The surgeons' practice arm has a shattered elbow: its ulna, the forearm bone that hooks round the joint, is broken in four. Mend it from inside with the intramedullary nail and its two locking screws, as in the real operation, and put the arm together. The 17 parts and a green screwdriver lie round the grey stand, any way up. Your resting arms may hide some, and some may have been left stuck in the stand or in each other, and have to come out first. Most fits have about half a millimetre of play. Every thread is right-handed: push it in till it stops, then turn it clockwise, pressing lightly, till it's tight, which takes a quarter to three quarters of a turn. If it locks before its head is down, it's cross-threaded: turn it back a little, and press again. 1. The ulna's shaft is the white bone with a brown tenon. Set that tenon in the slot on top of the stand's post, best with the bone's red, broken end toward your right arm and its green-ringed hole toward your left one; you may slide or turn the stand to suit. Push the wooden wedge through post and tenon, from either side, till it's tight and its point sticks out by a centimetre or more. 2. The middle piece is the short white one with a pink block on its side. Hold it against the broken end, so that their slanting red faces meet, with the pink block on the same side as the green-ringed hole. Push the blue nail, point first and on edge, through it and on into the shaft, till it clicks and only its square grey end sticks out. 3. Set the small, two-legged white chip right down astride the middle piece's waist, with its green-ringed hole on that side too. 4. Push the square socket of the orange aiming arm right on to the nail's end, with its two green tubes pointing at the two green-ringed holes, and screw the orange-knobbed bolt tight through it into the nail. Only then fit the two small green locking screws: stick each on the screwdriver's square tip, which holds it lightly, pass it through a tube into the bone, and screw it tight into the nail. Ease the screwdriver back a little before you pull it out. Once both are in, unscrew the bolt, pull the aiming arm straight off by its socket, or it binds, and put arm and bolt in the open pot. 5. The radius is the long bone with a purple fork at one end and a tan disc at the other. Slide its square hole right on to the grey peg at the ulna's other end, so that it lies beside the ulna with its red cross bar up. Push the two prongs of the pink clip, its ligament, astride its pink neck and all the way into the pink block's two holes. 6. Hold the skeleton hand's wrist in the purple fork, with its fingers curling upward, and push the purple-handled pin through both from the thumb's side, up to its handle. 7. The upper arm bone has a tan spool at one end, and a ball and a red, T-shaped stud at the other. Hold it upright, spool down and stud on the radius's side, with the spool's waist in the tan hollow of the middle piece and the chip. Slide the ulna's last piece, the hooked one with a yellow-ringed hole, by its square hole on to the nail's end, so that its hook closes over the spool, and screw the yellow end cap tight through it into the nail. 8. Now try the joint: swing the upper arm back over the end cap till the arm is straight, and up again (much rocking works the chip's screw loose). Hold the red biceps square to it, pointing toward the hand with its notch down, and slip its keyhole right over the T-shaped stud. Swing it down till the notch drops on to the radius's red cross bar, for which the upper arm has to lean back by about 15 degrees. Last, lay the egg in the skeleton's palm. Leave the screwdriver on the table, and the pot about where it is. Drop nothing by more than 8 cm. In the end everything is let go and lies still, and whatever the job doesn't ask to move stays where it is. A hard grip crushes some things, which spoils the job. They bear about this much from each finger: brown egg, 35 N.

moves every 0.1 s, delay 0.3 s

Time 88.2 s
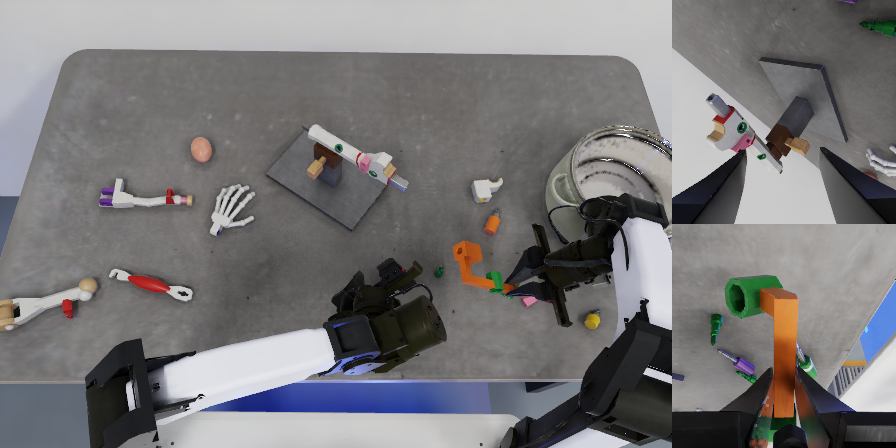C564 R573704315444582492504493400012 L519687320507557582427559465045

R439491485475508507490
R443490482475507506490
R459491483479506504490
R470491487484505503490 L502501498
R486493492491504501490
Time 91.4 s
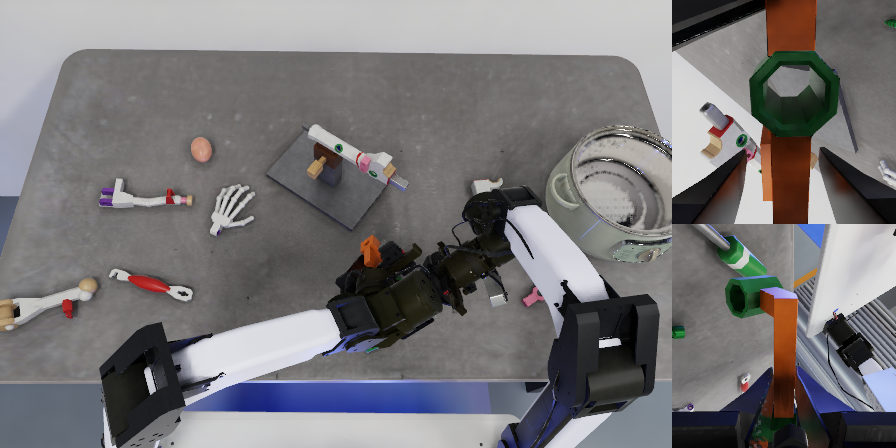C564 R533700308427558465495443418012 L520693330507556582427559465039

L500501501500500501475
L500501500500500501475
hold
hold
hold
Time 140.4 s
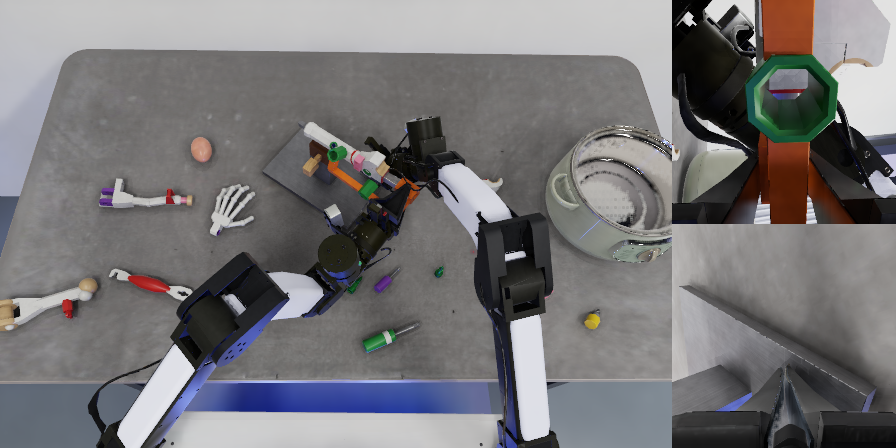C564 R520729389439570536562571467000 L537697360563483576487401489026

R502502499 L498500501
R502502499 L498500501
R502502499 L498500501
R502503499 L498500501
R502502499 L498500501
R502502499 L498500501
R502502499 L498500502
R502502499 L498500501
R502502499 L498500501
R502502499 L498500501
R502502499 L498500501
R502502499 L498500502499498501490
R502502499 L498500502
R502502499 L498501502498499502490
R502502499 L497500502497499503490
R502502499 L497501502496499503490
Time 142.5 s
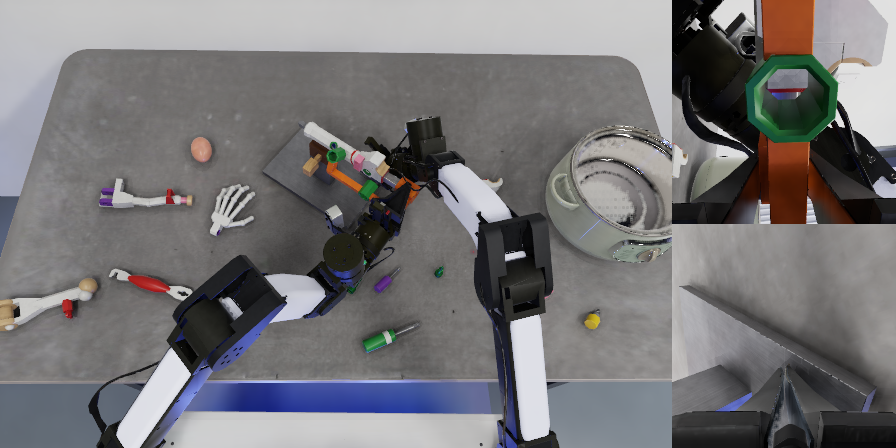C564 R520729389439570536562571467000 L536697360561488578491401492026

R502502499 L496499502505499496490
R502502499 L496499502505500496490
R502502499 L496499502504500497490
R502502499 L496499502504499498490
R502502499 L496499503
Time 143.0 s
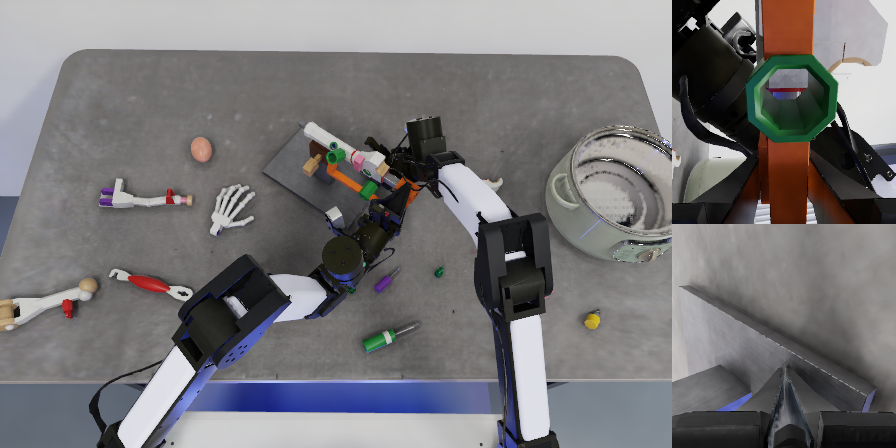C564 R520729389439570536562571467000 L537697360560483578488401488026

R502502499 L496499503501500500490
R502502499 L496500503498500501490
R502502499 L496500503497500502490
R502503499 L496501504497500502490
R502502499 L496500504
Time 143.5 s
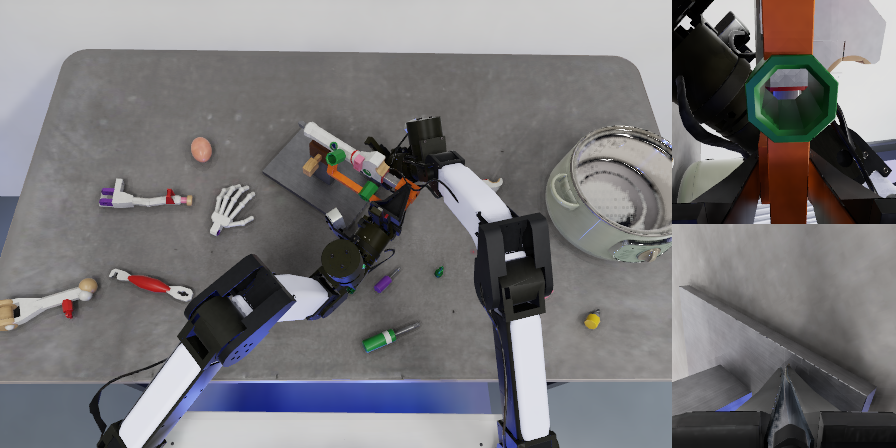C564 R520729389439570536562571467000 L537697360560480577486402486026

R502502499 L496500503
R502502499 L496501503
R502502499 L496500503
R502502499 L496500503
R502502499 L496500503
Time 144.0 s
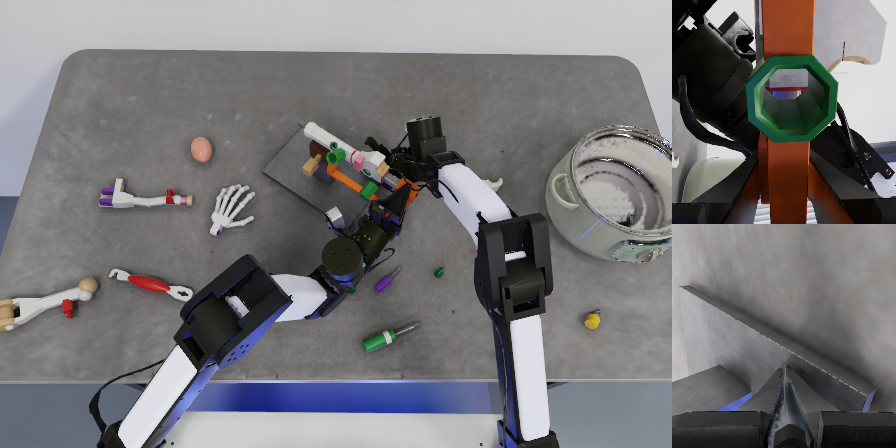C564 R520729389439570536562571467000 L537697360560483578488402488026

R502502499 L496500504
R502502499 L496500504
R502502499 L496500503
R502503499 L496500503
R502502499 L497500503
R502502499 L496500504
R502502499 L496500504
R502502499 L496500504
R502502499 L496500503
R502502499 L495500503499499501490
R502502499 L495500503
R502502499 L494500502
R502502499 L494500503
R502502499 L495500504
R502502499 L496500505
R502502499 L496500505
R502502499 L496500505
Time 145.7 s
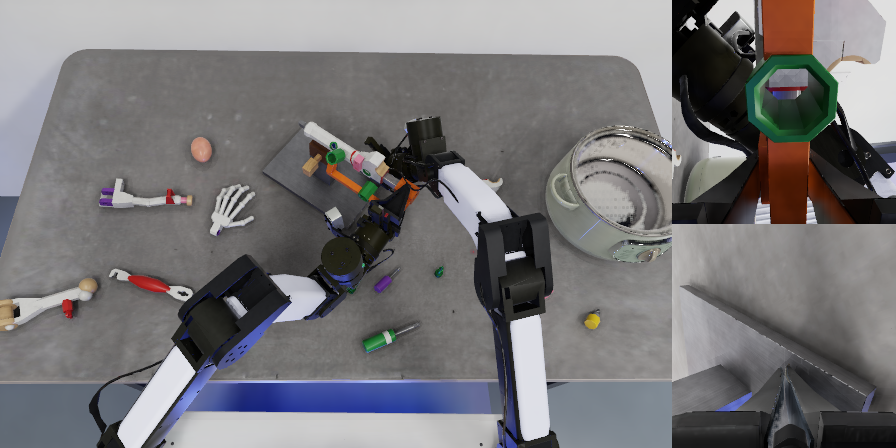C564 R520729389439570536562571467000 L536697359561484578488401488026

R502502499 L496499506
R502502499 L496499505
R502502499 L496499505
R502502499 L495499504
R502503499 L495498504
R502502499 L495498504
R502502499 L495498503
R502502499 L495498503
R502502499 L495498504
R502502499 L495499504
R502502499 L495501504
R502502499 L496501504
R502502499 L496502504
R502502499 L496502504
R502502499 L496502505
R502502499 L495502504
R502502499 L495501504
R502503499 L495500504
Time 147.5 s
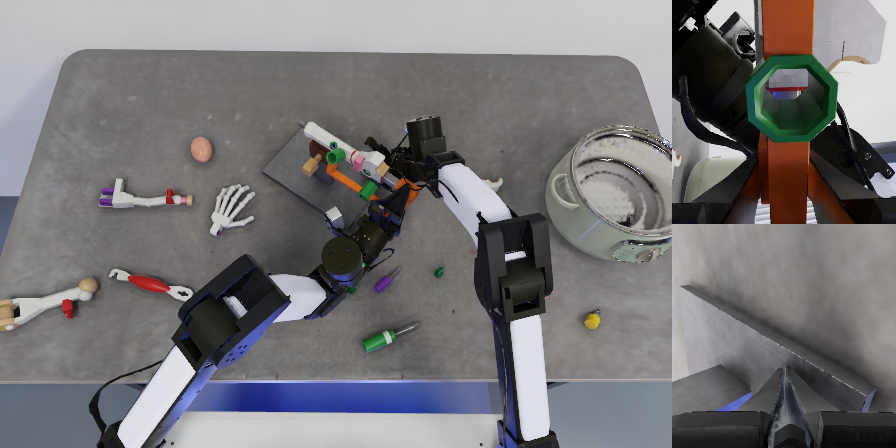C564 R520729389439570536562571467000 L536697359561484578488401488026

R502502499 L495500504
R502502499 L495500504
R502502499 L495500504
R502502499 L495500504
R502502499 L495500504
R502502499 L495500504
R502502499 L495500504
R502502499 L495500504
R502502499 L495500504
R502502499 L495500504
R502503499 L495500504
R502502499 L495500504
R502502499 L495500504
R502502499 L495500504
R502502499 L495500504498499500490
R502503499 L495500504
R502502499 L496501503496499502490
R502502499 L497501503495499503490
R502502499 L497501503494499504490
R502503499 L497501502494499504490
R502502499 L498501501494499503490
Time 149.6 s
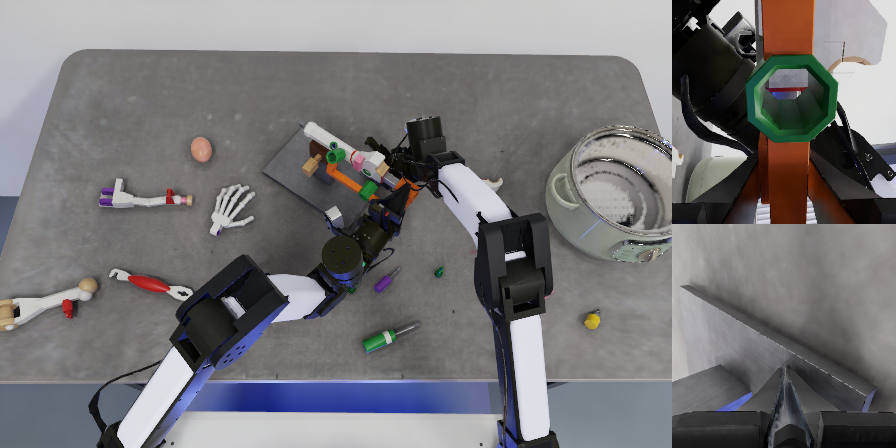C564 R520729389439570536562571467000 L536697360561487578490401491026

R502502499 L500500499495501503490
R502502499 L507500494496504502490
R502503499 L508500493497505502490
R502502499 L508500493498505501490
R502502499 L508500494499505500490
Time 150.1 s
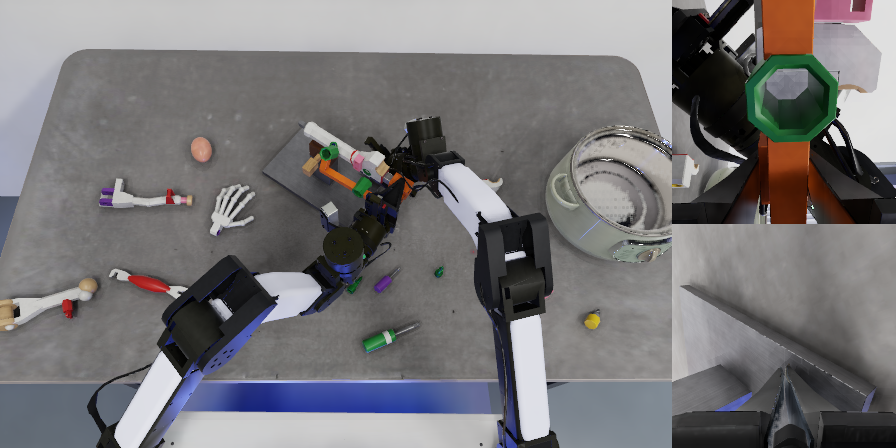C564 R520729389439570536562571467000 L534697362557496582495400498026

R502502499 L507500494499505500490
R502502499 L506500495500505500490
R502502499 L505500496500505500490
R502502499 L504500496500505500490
R502502499 L503500497500504500490
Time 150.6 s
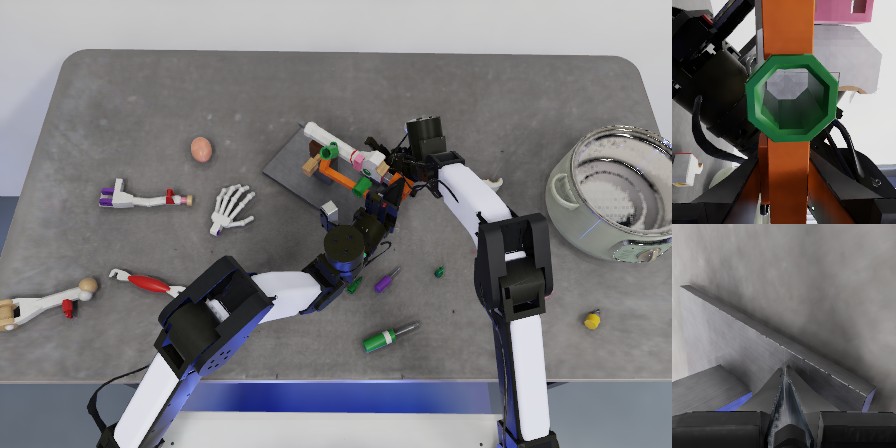C564 R520729389439570536562571467000 L534697362557498582496400500026

R502502499 L503500497500504500490
R502502499 L503500497500504500490
R502502499 L503500497500504500490
R502502499 L504500496500504500490
R502502499 L504500496499504500490
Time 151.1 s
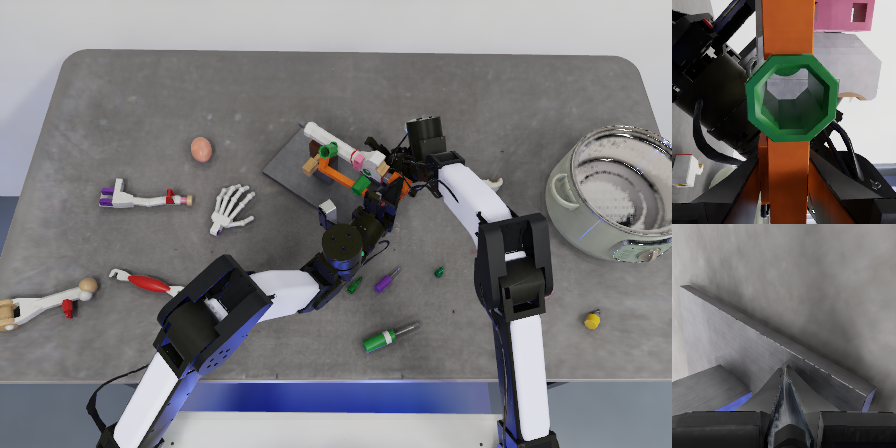C564 R520729389439570536562571467000 L533697362558498582496400500026

R502502499 L505500496499504500490
R502502499 L505500496500504500490
R502502499 L505500495500503500490
R502502499 L505500495500503500490
R502502499 L505500496500503500490
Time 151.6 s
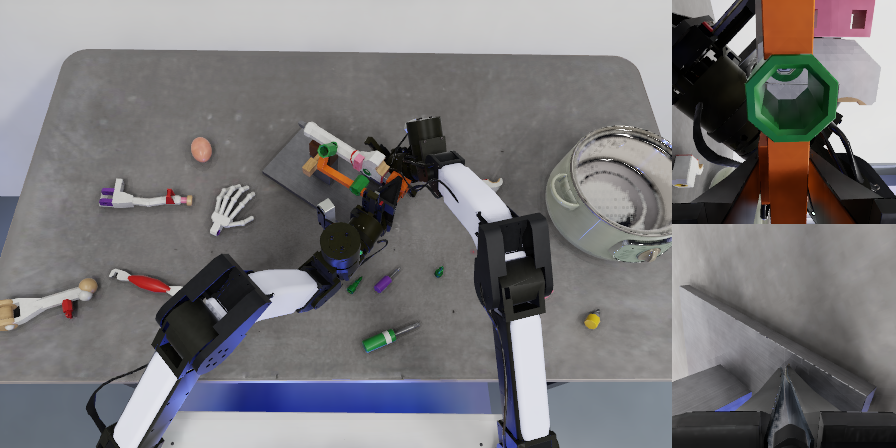C564 R520729389439570536562571467000 L533697363558498581496400500026

R502502499 L505500496
R502502499 L505500496
R502502499 L505500496
R502502499 L504500496
R502502499 L504500496
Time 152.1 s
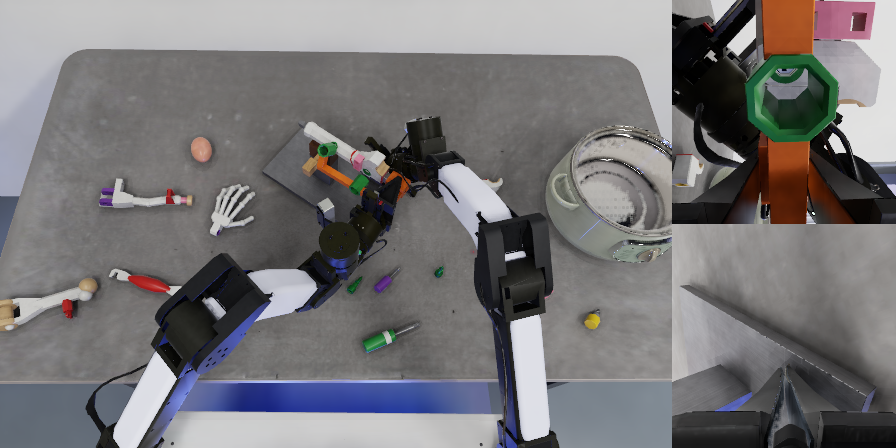C564 R520729389439570536562571467000 L532697363559498581496400500026

R502502499 L504500497
R502502499 L504500497
R502502499 L504500497
R502502499 L503500497
R502502499 L503500498
R502502499 L502500499
R502502499
R502502499
R502502499 L500500500
R502502499 L499500501
R502502499 L497500502
R502502499 L495500504
R502502499 L495500504
R502502499 L495500503499500500490
R502502499 L495500503
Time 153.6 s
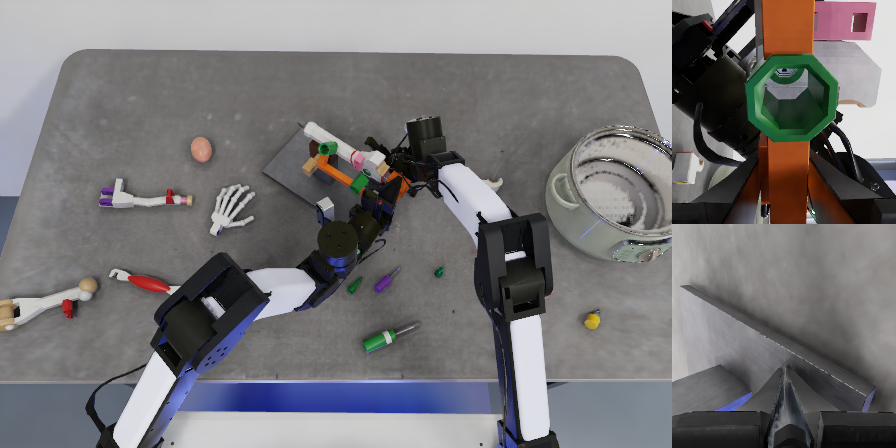C564 R520729389439570536562571467000 L533697363560498580496400500026

R502502499 L496500503
R502502499 L496500503
R502502499 L496501503
R502502499 L496501503
R502502499 L496500503
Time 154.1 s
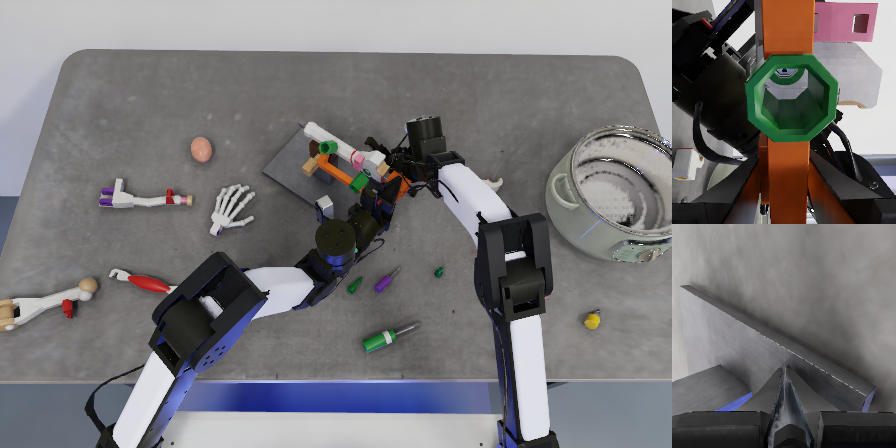C564 R520729389439570536562571467000 L532697363562498578496400501026

R502502499 L496500503
R502502499 L497501503
R502502499 L497501503
R502502499 L497500503
R502502499 L497500503
R502502499 L497501502
R502502499 L497501502
R502502499 L497500502
R502502499 L497500502
R502502499 L498500502
R502502499 L498500502
R502502499 L498500502
R502502499 L498500502
R502502499 L498500502
R502502499 L496500503
R502502499 L495501504
R502502499 L495500504
R502502499 L496500503
R502502499 L496501503
R502502499 L496500503
R502502499 L496500503
R502502499 L496500503
R502502499 L496500503
R502502499 L496500503
R502502499 L496500503
R502502499 L496501503
R502502499 L496500503
R502502499 L496500503
R502502499 L497500503
R502502499 L495500505
R502502499 L494501505
R502502499 L494501505
R502502499 L494500505
R502502499 L494500505
R502502499 L494501505
R502502499 L494501505
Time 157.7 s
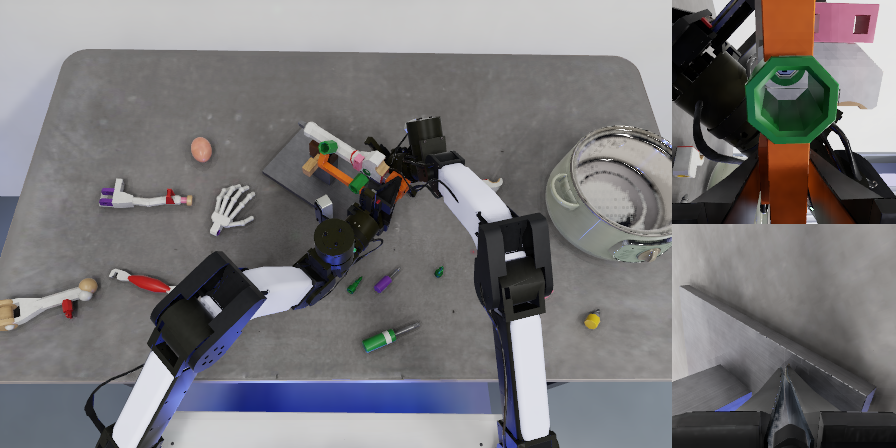C564 R520729389439570536562571467000 L532697362563498578496400501026

R502502499 L494500505
R502502499 L494500505
R502502499 L494500505
R502502499 L494501505
R502502499 L494500505
R502502499 L494500505
R502502499 L494500505
R502502499 L494500505
R502502499 L493500506
R502502499 L491500507
R502502499 L491501507
R502502499 L492500507500497500490
R502502499 L492500507500496500490
R502502499 L492501507500496501490
R502502499 L492501508500496500490
R502502499 L492500508500496500490
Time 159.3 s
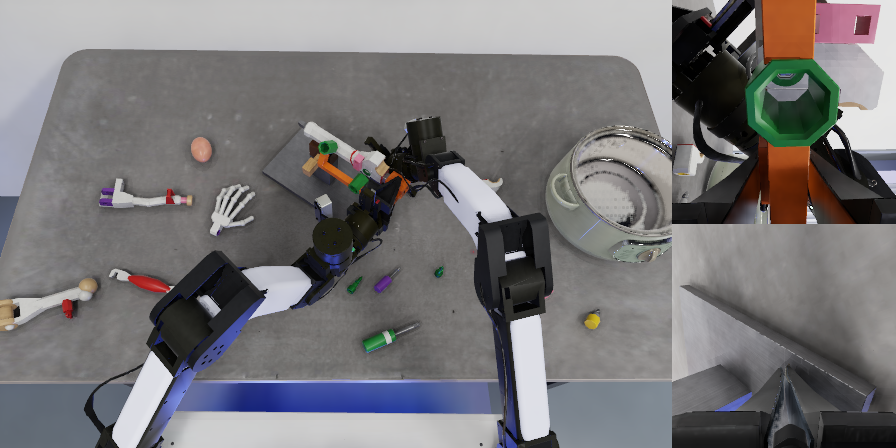C564 R520729389439570536562571467000 L532697362564498577496400501026

R502502499 L492500507500496500490
R502502499 L492500507500496500490
R502502499 L492501507500496500490
R502502499 L492501507500496501490
R502502499 L492500508500496500490
R502502499 L492501508500496500490
R502502499 L492501507500496500490
R502502499 L493500505500496500490
R502502499 L495500504499497500490
R502502499 L497500502499497500490
R502502499 L499500500
R502502499
R502502499 L498501501
R502502499 L498501501
R502502499 L498500501
R502502499 L498500501
R502502499 L498500501
R502502499 L498501501
R502502499 L498501501
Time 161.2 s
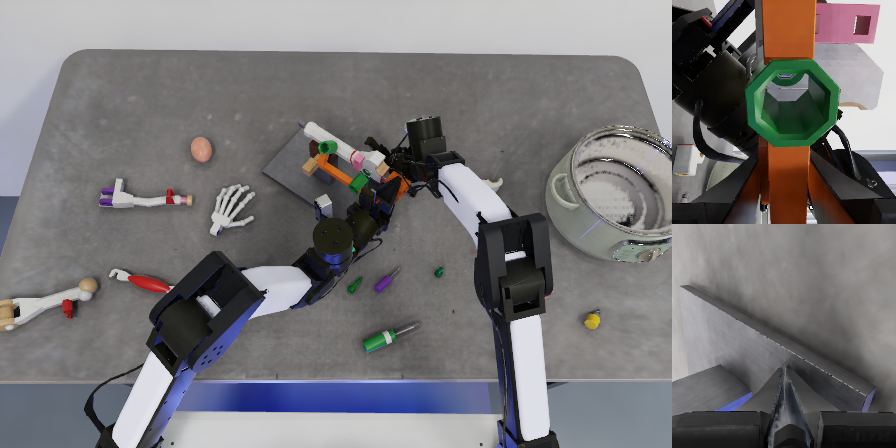C564 R520729389439570536562571467000 L532697362564499577496400501026

R502502499
R502502499
R502502499
R502502499
R502502499
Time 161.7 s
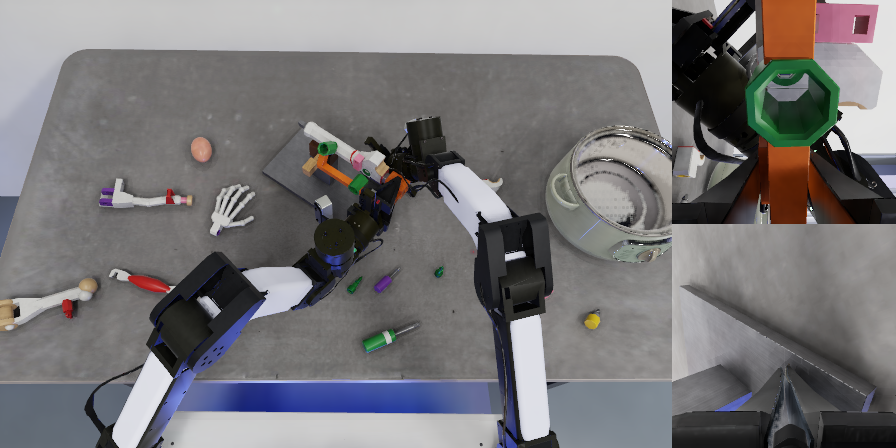C564 R520729389439570536562571467000 L532697362563499578496400502026

R502502499 L498500501
R502502499 L497500502
R502502499 L496500503
R502502499 L495500504
R502502499 L494500504
R502502499 L494500504
R502502499 L494500504
R502502499 L494500504
R502502499 L495500504
R502502499 L495500504
R502502500 L495500504
R502502499 L495500504
R502502499 L495500504
R502502499 L495500504
R502502499 L495500504
R502502500 L495500504
R502502500 L495500504
R502502500 L495500504
R502502500 L495500504
R504498498 L496500503
R506494498 L497500502
R512485496 L498500501
R517476496500500499500 L499500500
R526472498500501496514 L498500501
R531468502502502494511 L498500501
R523468506505501495508
R523468507506500495517 L498500501500500500514
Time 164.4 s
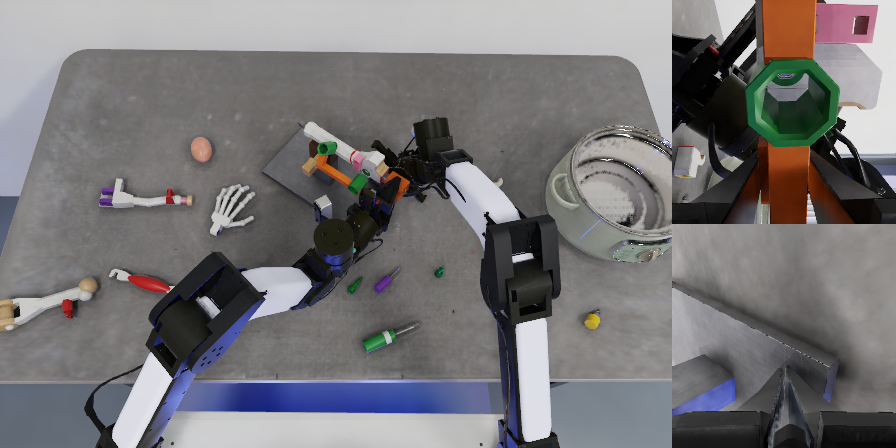C564 R525729384442576531565565461001 L532697362563499578497400502026

R524466506506499494516 L498500501500500500514
R530464506506500493510 L499500500500500500512
R532466504506500492518 L509500487501506500500
R530468502505499492517 L505499484501506500500
R530469501504498492510 L503499482501506500500
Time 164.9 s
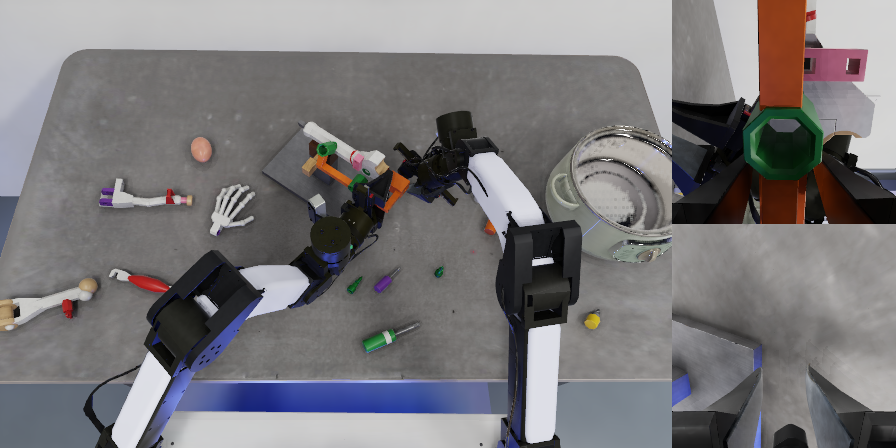C564 R541726379457587525573549453026 L528697365558500582496400502038

R517471507506498497500 L511499481501509500500
R517474505506498497500 L513501480500510501500
R521476502505498495500 L512502478500510501500
R529477498503498493500 L510502476500510501500
R518479504505498497500 L514502479500510501500
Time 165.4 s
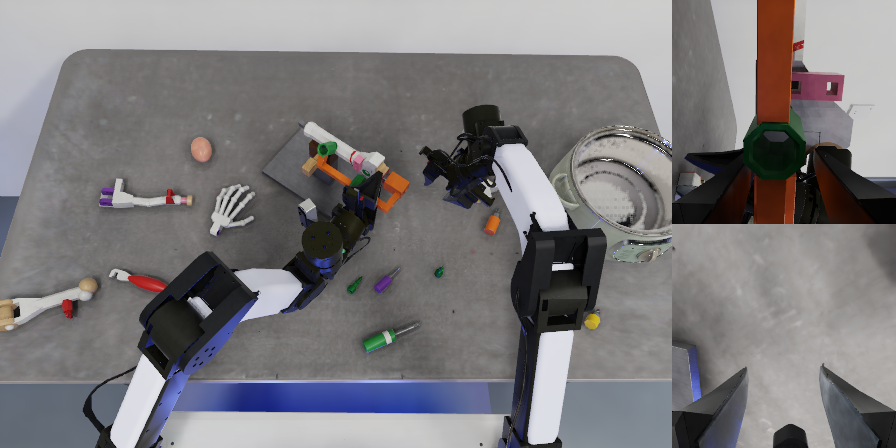C564 R556723373473595517580532450043 L524696364554499584495400501039

R516480503505498497500 L518500483501511501500
R519480501505497496500 L520500485501511501500
R526482496503497493500 L520501485501511501500
R517484502504498496500 L520501485500511501500
R512484504505498498500 L520502485500511501500
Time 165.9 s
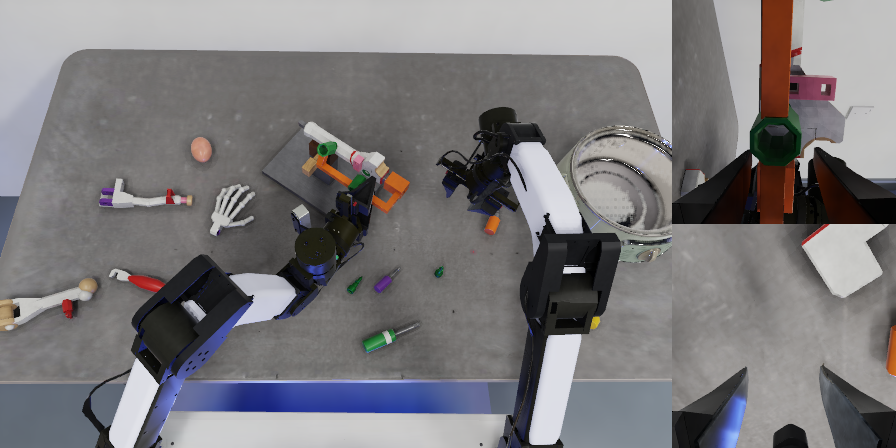C564 R568722366485599508585517450043 L521696361554499584495400502039

R511483504505498499500 L517502487500509501500
R513483503505498498500 L511501492500506501500
R511483506505499499500 L506501495500504501500
R507484509506499500500 L503501498
R504484512508499501500
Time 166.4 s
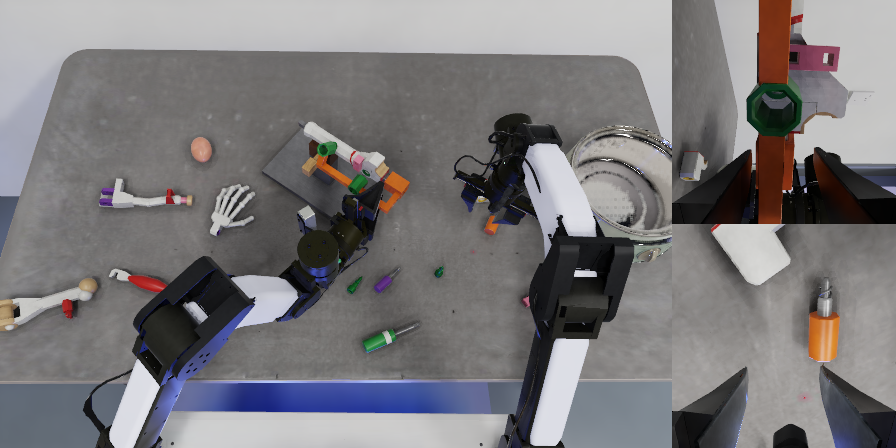C564 R578721358496600499587503451043 L525696358559499581495400502039

R502485514509499502500
R501485513509499502500
R502485513508500502500
R501485513508500501500
R502485513508500501500
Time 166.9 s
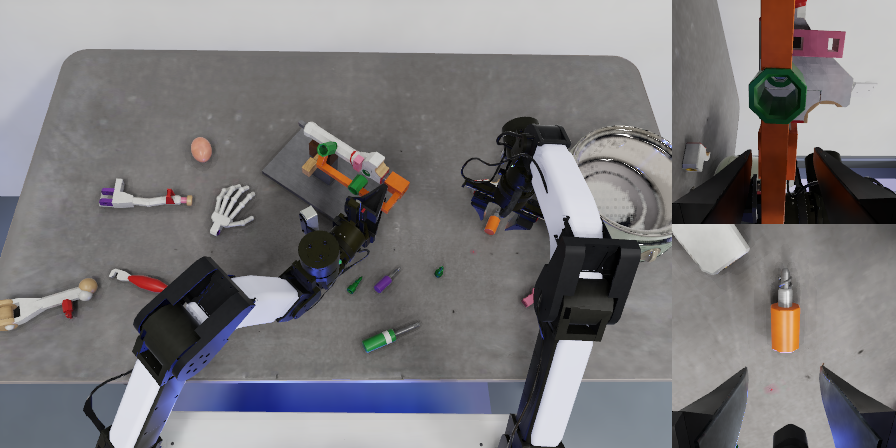C564 R583721354501600494588497453043 L526697358561499579496400502039

R500485515509500502500
R498485516510500503500
R496485518510500503500
R496486519510500503500
R496486519510500503500
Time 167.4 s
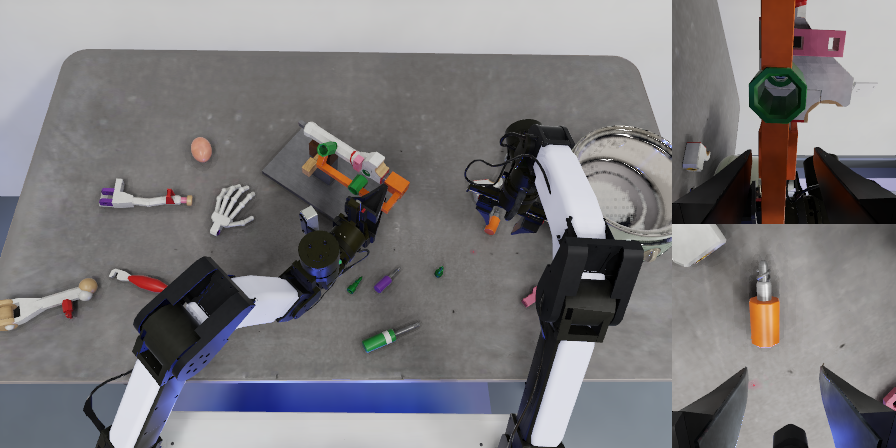C564 R585720352503600491589493454043 L526697357562499579496400502039

R495487519511500504500
R496489515509500503500
R497493510505500502500
R499498504
hold
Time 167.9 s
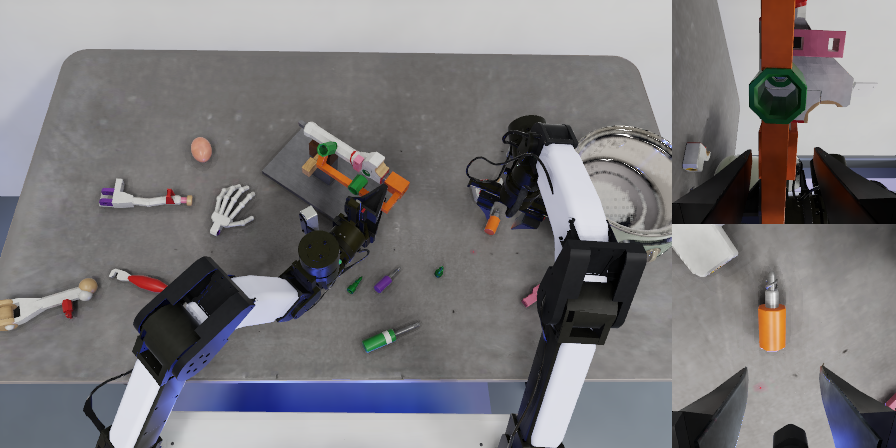C564 R585718355502600496589497454043 L526697358562499579496400502039

hold
hold
R500506500
R500511501
R500518501
R500521501
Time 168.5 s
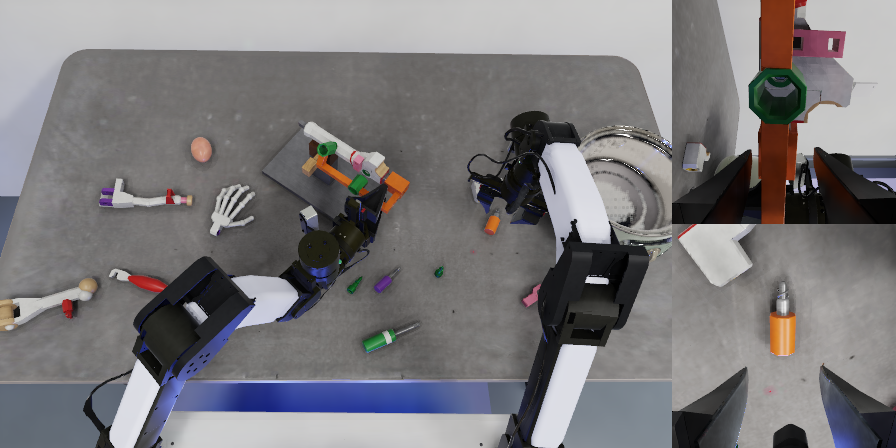C564 R584717356501600499589499454043 L526697358561499579496400502039

R500520501
R500513501
R500511501
R500510500
R500510500
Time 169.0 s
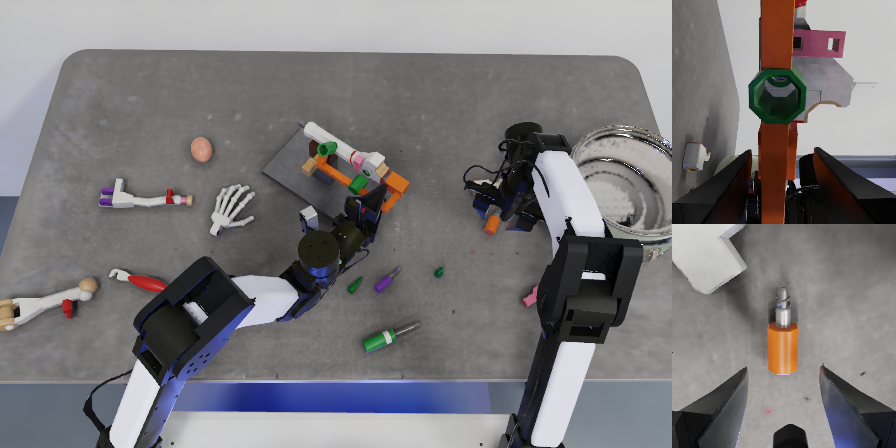C564 R584725356501600499589499454043 L526697358561499579496400502039

R500509500
R500509500
R500507500
R500506500
R500507500
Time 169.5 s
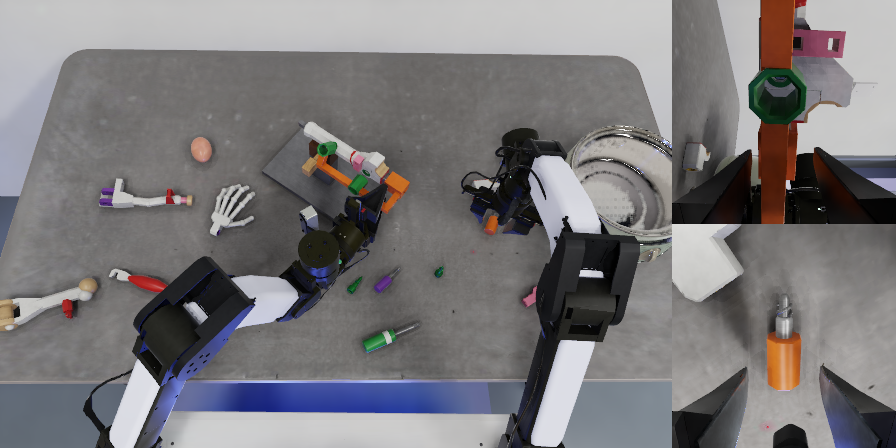C564 R584729357501600500589499454043 L526697358561499579496400502039

R500506499500500500460
R500503499500500500460
R500501500500500500470
R500500500500500500480
R500500500500500500481
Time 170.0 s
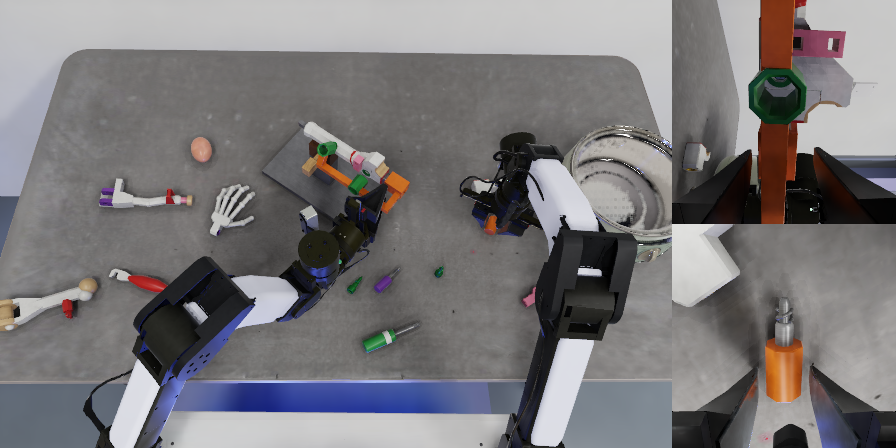C564 R584731356501600499589499454025 L526697358561499579496400502039

R500500500500500500481
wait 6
R500496500
R500492500
R497485500501496497490
R493480501502492495490
R486478502503482490490
R481480502504475486490
R477481501505470482490
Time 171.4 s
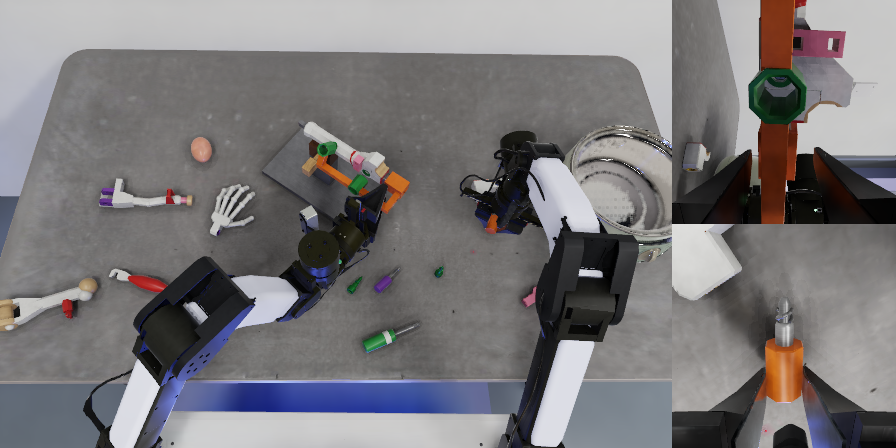C564 R584729356502600500590498456020 L526697358561499579496400502039

R476482501506468480490
R475480501507467478490
R475477502507467477490
R473474501507467477490
R473472499507468476490
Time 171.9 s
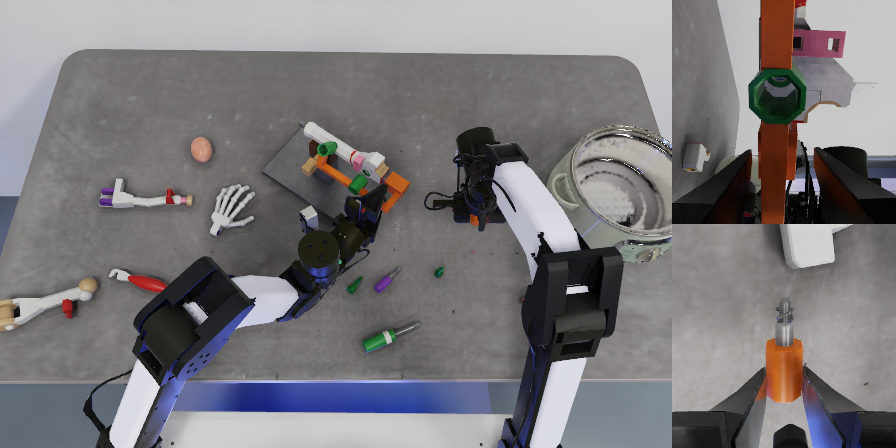C564 R573720356523597512597477496020 L526697358561499579496400502039

R472470497507469475490
R483479499505481484490
R494490501503492493490
R503497502
R502498501
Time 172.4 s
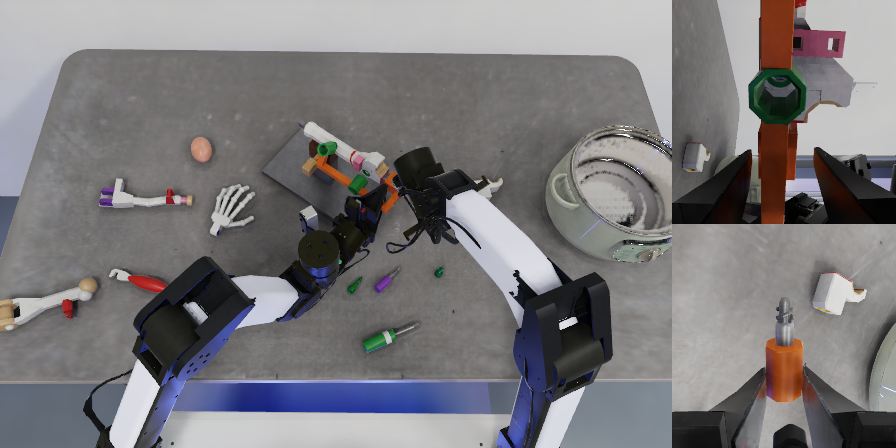C564 R559709355542583537574445539020 L526697358561499579496400502039

R501497502
R500498501
hold
hold
hold
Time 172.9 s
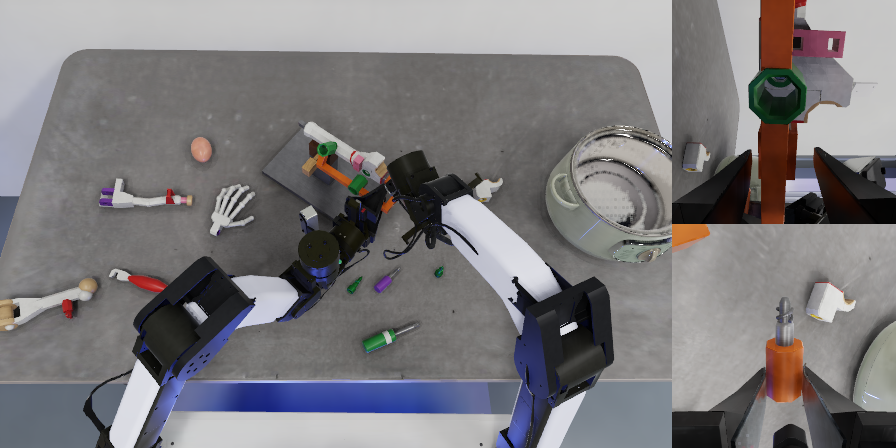C564 R559707356543581540570442541020 L526697358561499579496400502039

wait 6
L496501495
L492501490
L483500479
L477498470
R495495499500496496490 L470498463
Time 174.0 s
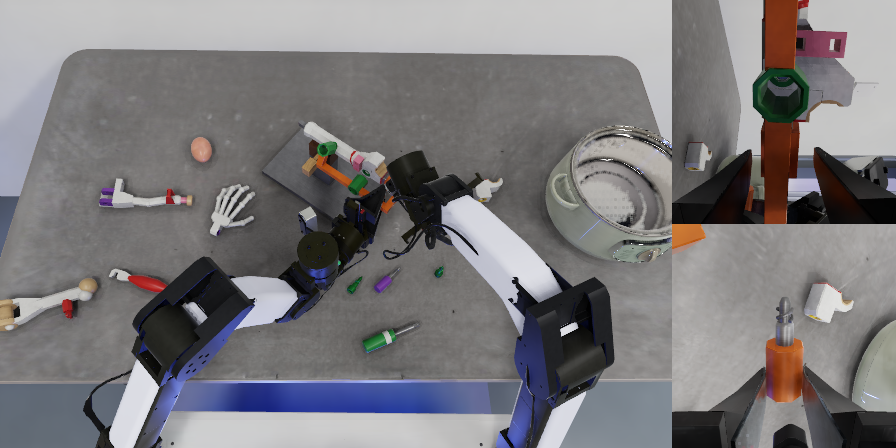C564 R559707356543580541570442540020 L525697357561500579497400503039

R490490497501491493490 L465498460
R481481494502483487490 L463497461
R476475492503478482490 L464496462
R478478494503480483490 L473496472
R485483496502484486490 L481496480
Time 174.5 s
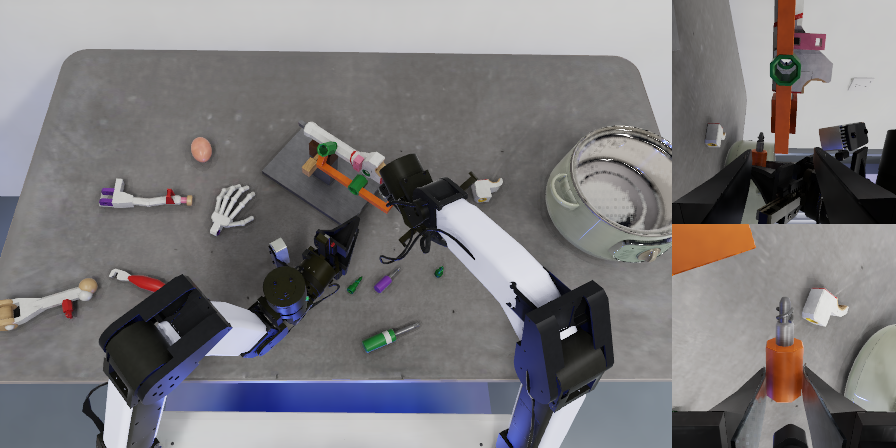C564 R556705355545577545564437545020 L512698341562501578497400503039

R494491499500492492490 L490497490
R498496500500496497490 L496498496
hold
hold
hold
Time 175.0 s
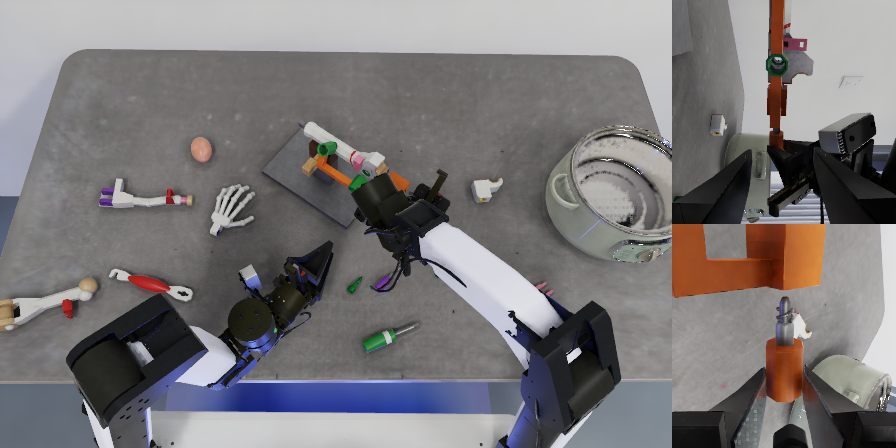C564 R548697352546567558539426555021 L502697331562499578496400502039

hold
hold
hold
hold
hold
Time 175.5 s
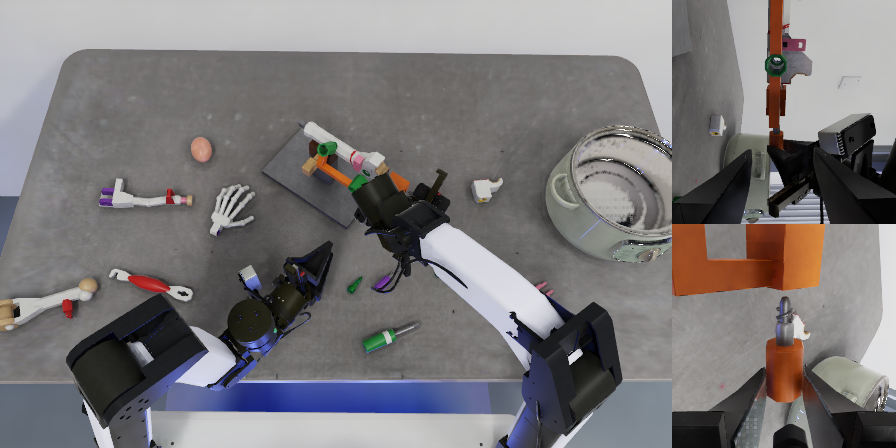C564 R548697352546567559538426555021 L502697331562499579496400502039

hold
R498501501
R497501501501501500490
R494501503
R491499505502502501490
R491498506
R492498505
R495499503
R494499503
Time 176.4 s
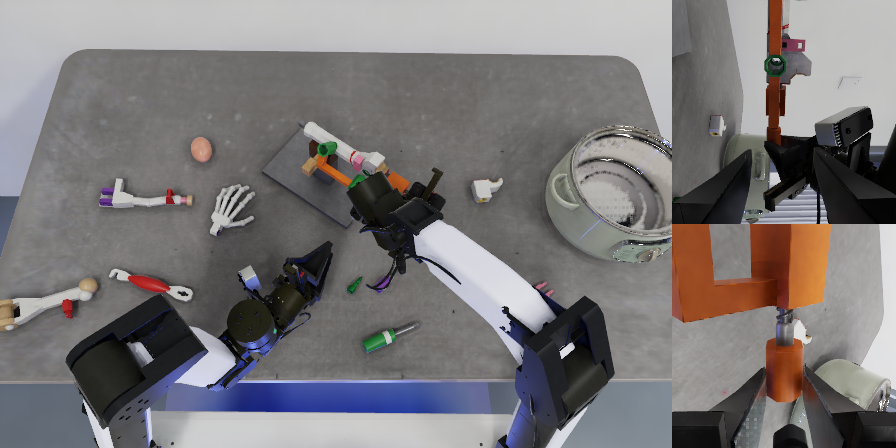C564 R546698354546567559539426554021 L502697330562499579496400502039

R492499504
R491500505
R490500504
R490501504
R494500502
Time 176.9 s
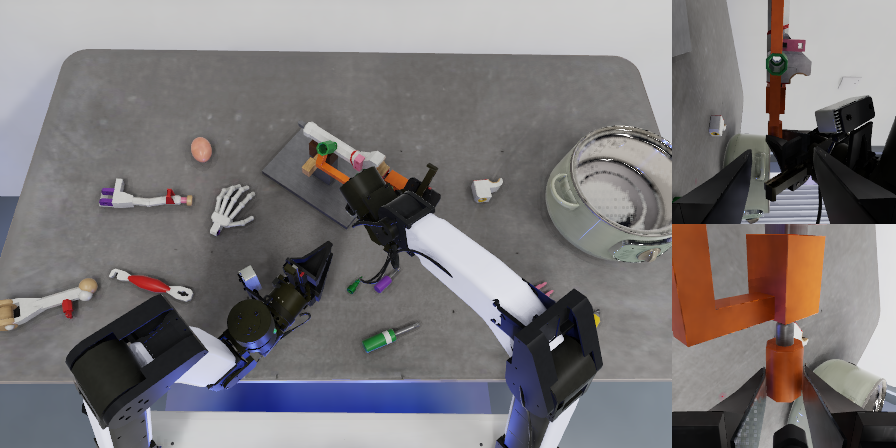C564 R545697356548566558538425553021 L502697330562499579496400502039

R496500501
R498500500
hold
hold
hold
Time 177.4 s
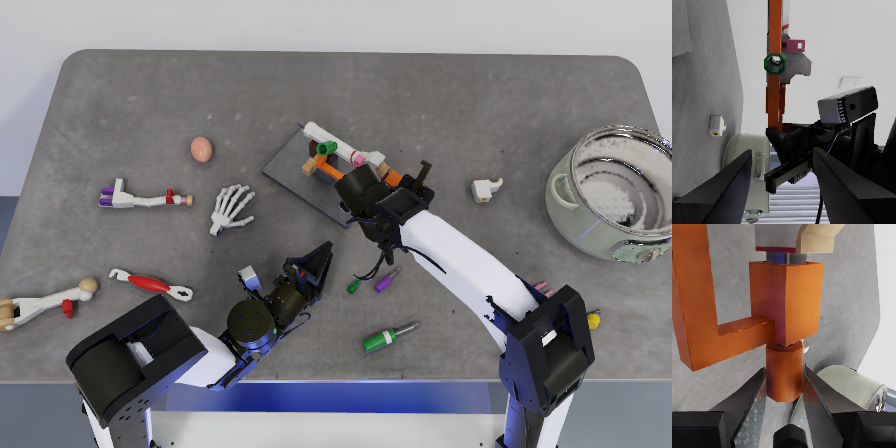C564 R542697357547566559539425553021 L502697330562499579496400502039

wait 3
R500501500500500499490
hold
hold
R500500500500500500514
R500500500500500500514
R500501500500500500512
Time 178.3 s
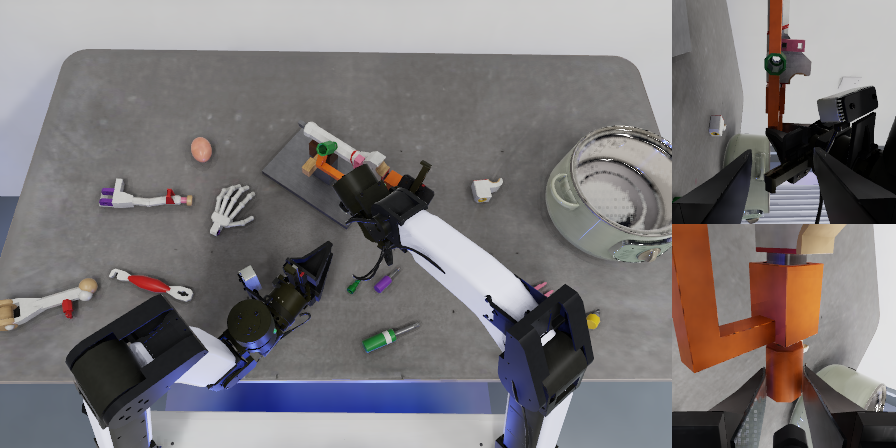C564 R542697357547566559539425553021 L502697330562499579496400502039

hold
hold
hold
hold
R499496498
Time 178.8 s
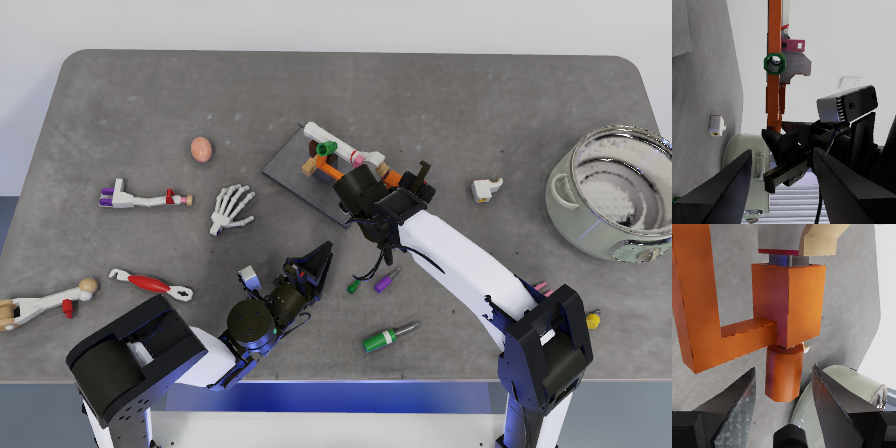C564 R542697357547566559539425553033 L502697330562499579496400502039

R497493495
R495484493
R495475492
R499470494499498501500
R503471497498496502500
R508480503497488506500
R510488508497480509500
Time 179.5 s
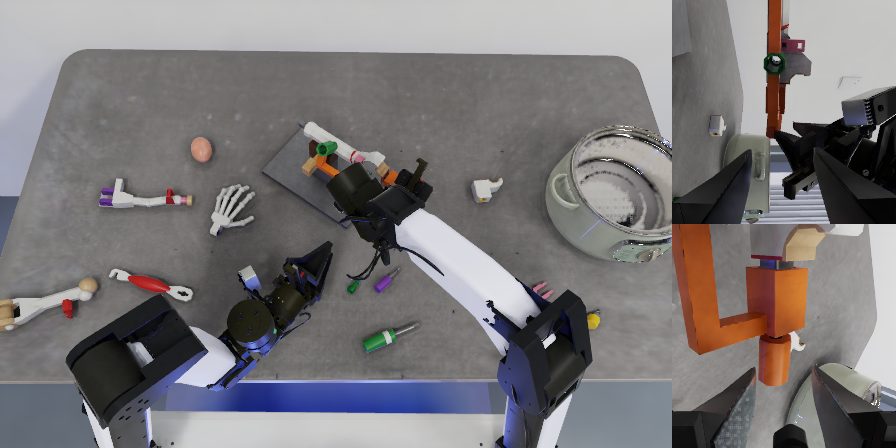C564 R539692355546566559539425554033 L502697330562499579496400502039

R510488512503471509500
R506485514509465508500
R504475512516463503500
R504468509522463499500
R504464502527465493500
